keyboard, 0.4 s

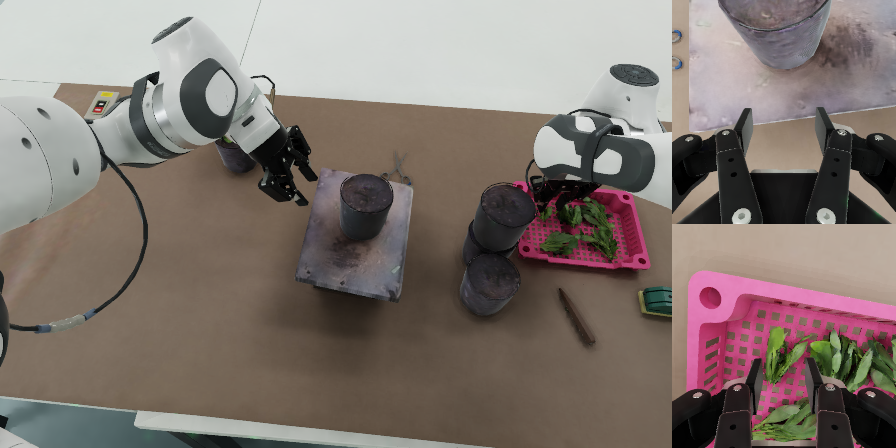R 444 825 584, 0 100 1, 100 0 5, 36. L -59 694 530, 48 87 -14, -28 0 -96, 55. Camera 864, -1 84 55, 100 1 0

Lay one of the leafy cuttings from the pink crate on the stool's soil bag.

R> a1 f10
